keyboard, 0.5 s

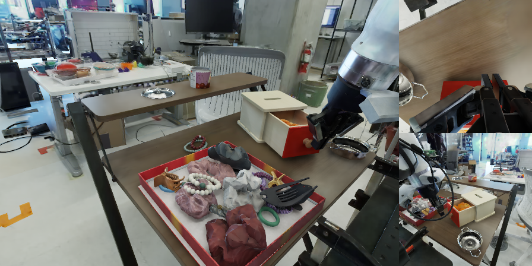R 290 258 469, -8 96 25, -95 0 -30, 9. Camera 336, 2 46 89, 100 -4 0

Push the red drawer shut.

> d3 f11 w16 x1
